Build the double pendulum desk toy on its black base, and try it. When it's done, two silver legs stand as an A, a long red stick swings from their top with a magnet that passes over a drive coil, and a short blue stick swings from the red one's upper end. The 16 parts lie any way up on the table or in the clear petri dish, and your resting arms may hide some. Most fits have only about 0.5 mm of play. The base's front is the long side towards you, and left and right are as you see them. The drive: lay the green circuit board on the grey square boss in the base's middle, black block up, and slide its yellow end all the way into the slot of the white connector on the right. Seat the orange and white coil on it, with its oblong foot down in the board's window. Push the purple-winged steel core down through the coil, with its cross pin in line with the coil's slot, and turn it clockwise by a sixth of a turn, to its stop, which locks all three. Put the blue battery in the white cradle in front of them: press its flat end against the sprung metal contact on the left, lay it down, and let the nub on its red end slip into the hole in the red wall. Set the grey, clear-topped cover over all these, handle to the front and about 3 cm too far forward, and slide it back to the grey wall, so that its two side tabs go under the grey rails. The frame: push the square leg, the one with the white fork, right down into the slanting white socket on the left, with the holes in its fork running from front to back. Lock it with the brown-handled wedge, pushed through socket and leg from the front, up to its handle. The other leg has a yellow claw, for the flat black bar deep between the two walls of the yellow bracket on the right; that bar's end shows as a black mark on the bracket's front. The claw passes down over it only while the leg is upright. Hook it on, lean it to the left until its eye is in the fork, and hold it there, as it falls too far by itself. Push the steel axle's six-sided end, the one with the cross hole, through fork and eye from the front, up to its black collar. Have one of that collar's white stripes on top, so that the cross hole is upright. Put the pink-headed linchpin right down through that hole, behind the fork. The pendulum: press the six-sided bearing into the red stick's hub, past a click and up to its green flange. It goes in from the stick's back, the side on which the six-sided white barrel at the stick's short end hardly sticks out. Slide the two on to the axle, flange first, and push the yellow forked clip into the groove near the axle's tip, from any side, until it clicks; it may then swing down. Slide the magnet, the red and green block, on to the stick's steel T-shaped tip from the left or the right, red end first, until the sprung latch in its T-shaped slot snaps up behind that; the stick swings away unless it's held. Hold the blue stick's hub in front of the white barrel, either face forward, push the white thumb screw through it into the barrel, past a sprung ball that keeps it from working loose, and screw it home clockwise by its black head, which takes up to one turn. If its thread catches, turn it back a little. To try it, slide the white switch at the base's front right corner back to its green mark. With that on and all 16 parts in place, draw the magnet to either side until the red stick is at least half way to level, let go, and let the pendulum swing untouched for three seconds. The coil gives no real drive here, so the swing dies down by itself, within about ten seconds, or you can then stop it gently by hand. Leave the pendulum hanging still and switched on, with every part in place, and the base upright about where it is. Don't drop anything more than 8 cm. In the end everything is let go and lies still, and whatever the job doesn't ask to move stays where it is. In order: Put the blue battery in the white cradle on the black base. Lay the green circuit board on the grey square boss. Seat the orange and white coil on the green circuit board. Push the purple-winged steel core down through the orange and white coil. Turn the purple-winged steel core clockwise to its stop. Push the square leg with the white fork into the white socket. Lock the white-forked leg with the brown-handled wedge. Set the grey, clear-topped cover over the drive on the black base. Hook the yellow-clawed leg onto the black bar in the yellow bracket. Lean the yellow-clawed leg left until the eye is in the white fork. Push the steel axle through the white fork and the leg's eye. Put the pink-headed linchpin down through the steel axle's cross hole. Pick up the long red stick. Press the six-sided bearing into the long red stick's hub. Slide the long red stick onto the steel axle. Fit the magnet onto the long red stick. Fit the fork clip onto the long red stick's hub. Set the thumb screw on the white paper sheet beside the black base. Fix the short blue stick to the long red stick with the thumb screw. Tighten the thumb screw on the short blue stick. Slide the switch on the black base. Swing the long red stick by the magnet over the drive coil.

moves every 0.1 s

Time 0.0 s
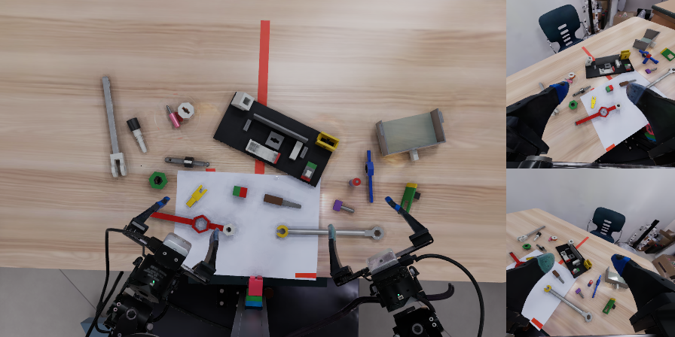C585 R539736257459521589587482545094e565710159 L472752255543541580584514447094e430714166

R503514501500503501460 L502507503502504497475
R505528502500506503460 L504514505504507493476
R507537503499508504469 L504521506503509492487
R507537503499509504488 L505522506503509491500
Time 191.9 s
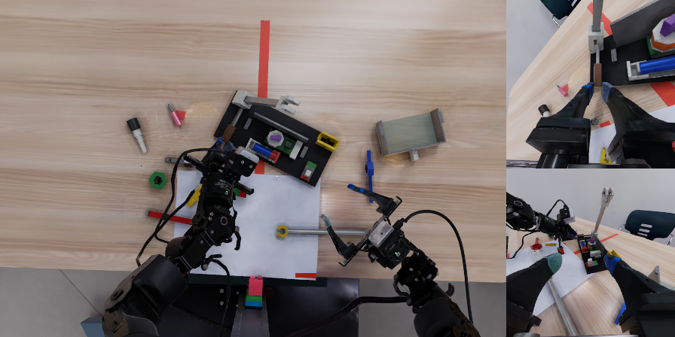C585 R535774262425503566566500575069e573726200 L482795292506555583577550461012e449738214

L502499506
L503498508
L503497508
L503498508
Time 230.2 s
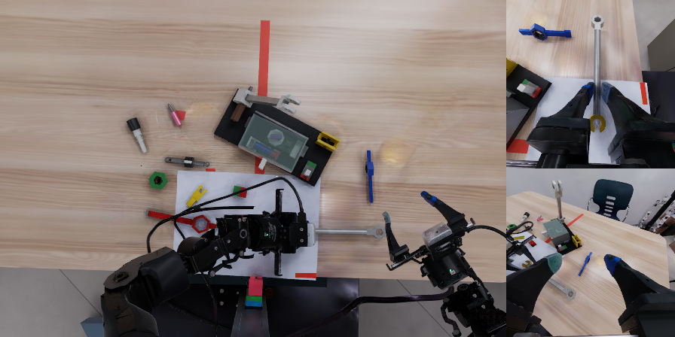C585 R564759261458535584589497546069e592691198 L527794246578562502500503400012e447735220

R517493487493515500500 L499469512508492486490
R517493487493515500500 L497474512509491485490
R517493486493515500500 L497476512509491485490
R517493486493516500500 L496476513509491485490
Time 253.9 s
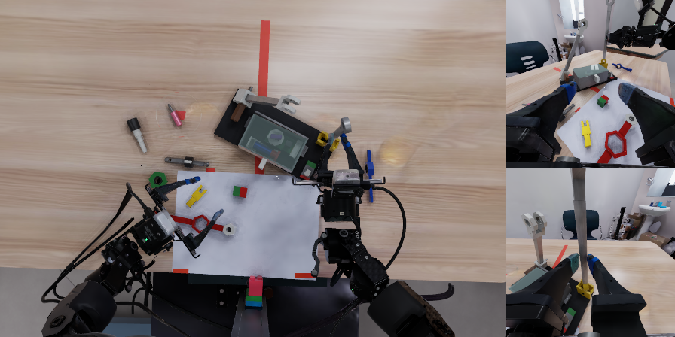C585 R535763293498506600600500502012e564732204 L478774264581501559559501419069e427729205

R499506500
R500508500
R500511500e492504497
R500512501497500501490e492504496
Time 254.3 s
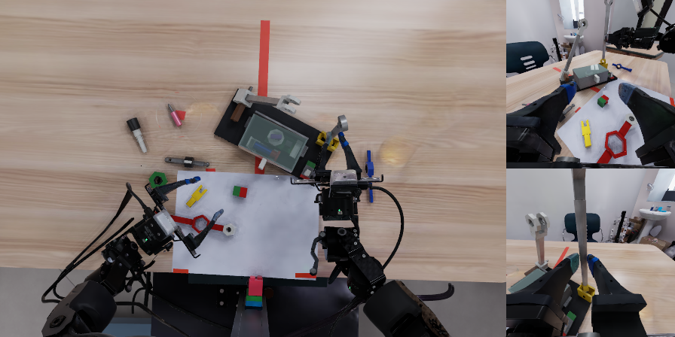C585 R534763293496503600600500504013e563733204 L478774264581501559559501419069e427729205

R502513499496501501490
R502516498496500501490
R502517498496500500490
R500500500500500500490
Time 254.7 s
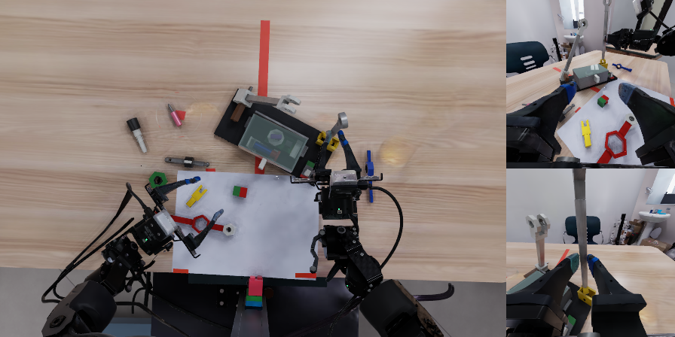C585 R534763294496499600600500504012e561734204 L478774264581501559559501419069e427729205

R500500500500500500490
R500502499
R500503499
R500502499
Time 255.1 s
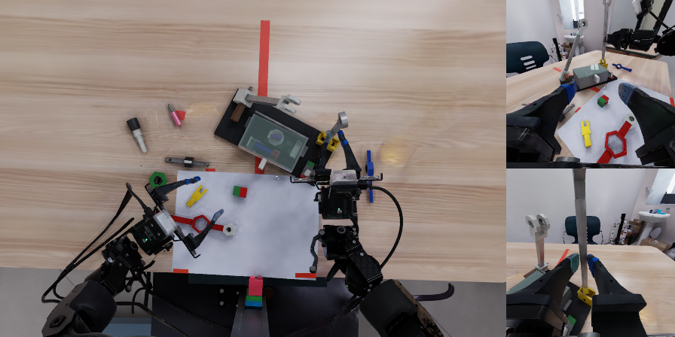C585 R534763294496499600600500504012e561734204 L478774264581501559559501419069e427729205

hold
R501499499498500500490
R502496498497500500490
R502496498496501500490
R501496498496501500490
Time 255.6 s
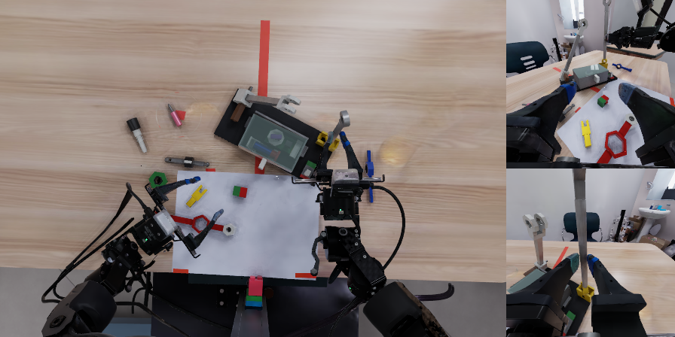C585 R535763293497504600600500503012e563733203 L478774264581501559559501419069e427729205

R500496499497500501490
R501497499497500501490
hold
Re498501496
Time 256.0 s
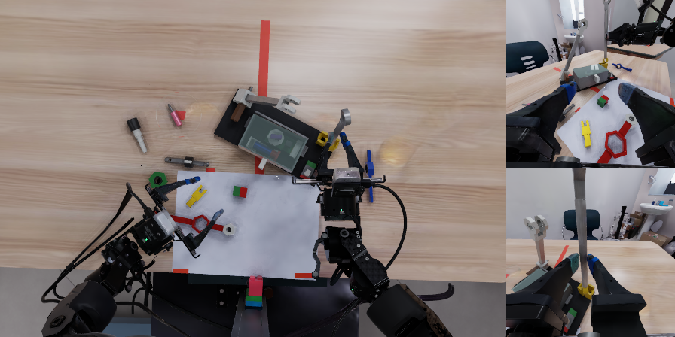C585 R535762293497508600600501503012e564732203 L478774264581501559559501419069e427729205

Re497502496
hold
hold
hold
R500499501502499500490
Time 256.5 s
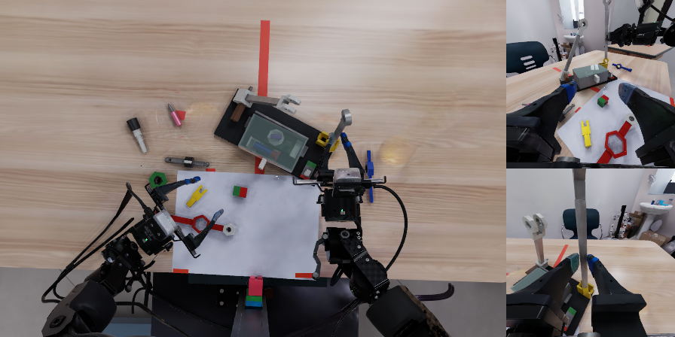C585 R535762293497508600600501503012e564732202 L478774264581501559559501419069e427729205

R500499501504498500490
R500500501505498500490
R501500501506499500490
R500500501506498500490
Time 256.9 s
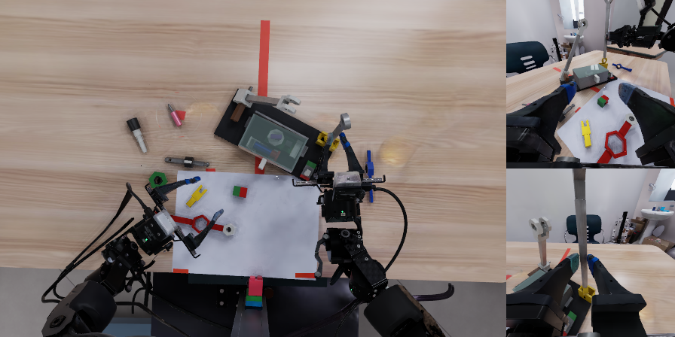C585 R534762293494501600600502506012e562733202 L478774264581501559559501419069e427729205

R500501501505498500490
R502500502503499499490
R501498503
R501497502
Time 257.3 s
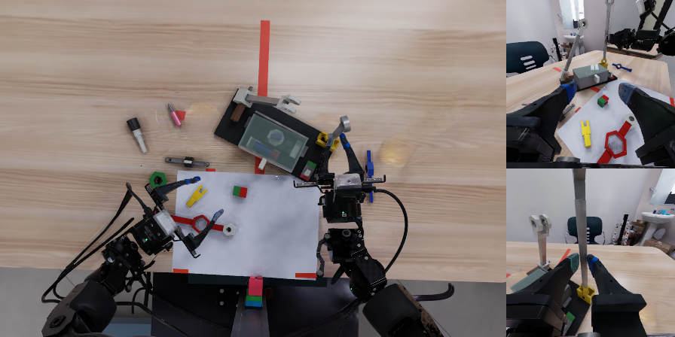C585 R535763293493499600600501507012e562733202 L478774264581501559559501419069e427729205

R500497502
R500498502
R501498501
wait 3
R501499500501501500490
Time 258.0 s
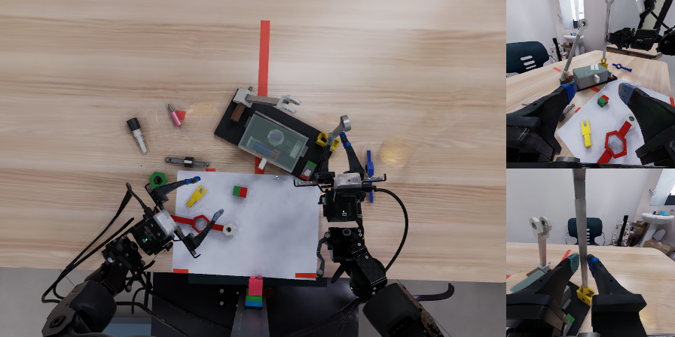C585 R535762293493497600600501507012e562733202 L478774264581501559559501419069e427729205

R502498500
hold
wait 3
R501502500500502501490
R502504500499503501490
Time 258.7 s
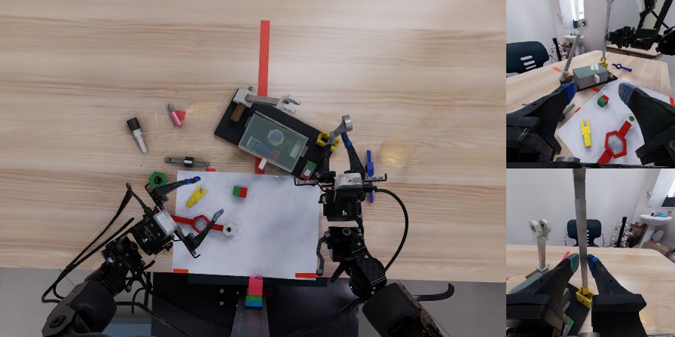C585 R535761293494496600600501506012e561734203 L478774264581501559559501419069e427729205

R500503500
hold
hold
hold
R501503500499501500490
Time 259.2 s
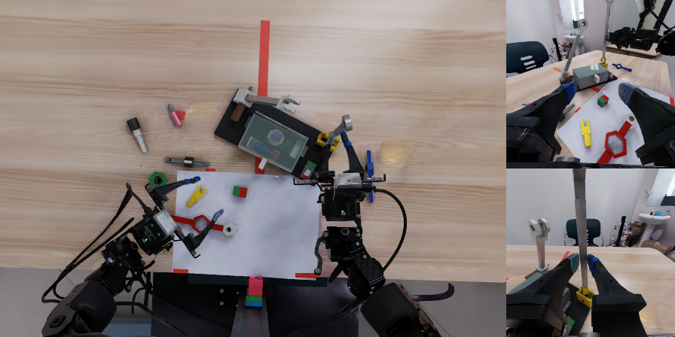C585 R535762293495497600600501505012e561734203 L478774264581501559559501419069e427729205

R501504500498501500490
R501503500
hold
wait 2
R499498499500498500490
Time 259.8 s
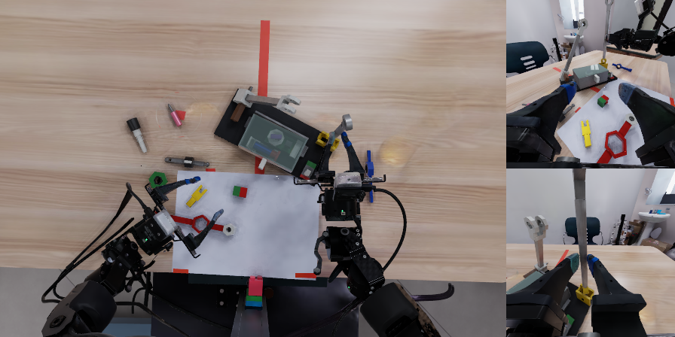C585 R535763293496498600600501504012e561734203 L478774264581501559559501419069e427729205

R498497498501497500490
R498498499
R499498500
hold
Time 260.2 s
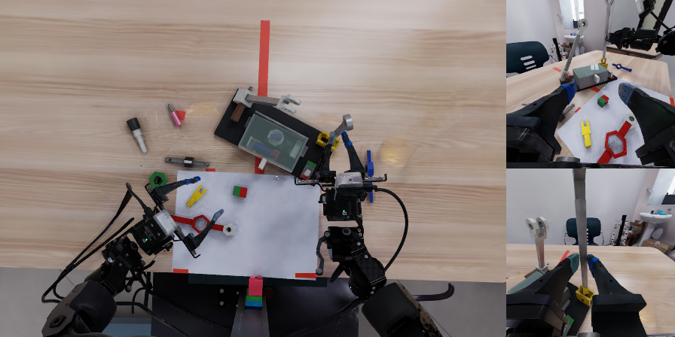C585 R535762293495498600600502505012e561734203 L478774264581501559559501419069e427729205

hold
R498503499
R498505500
R499507500500501499490
R499507500
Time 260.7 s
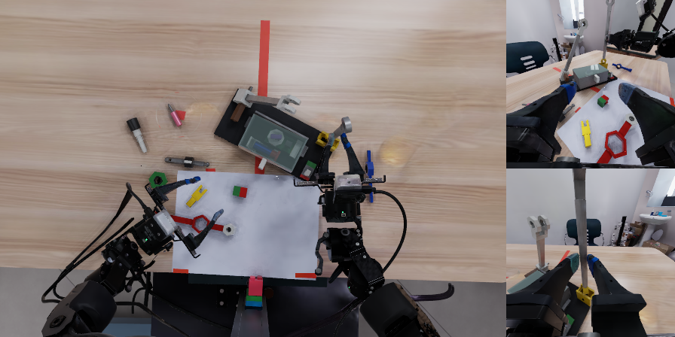C585 R535763293495495600600501505012e560734203 L478774264581501559559501419069e427729205

R499509501
R500510501
R501513500
R500500500500500500490
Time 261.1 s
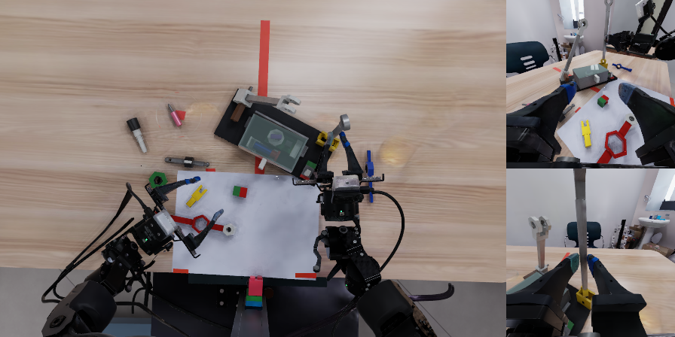C585 R535763293495492600600501506012e559735204 L478774264581501559559501419069e427729205

R500500500
hold
hold
hold
R501498500
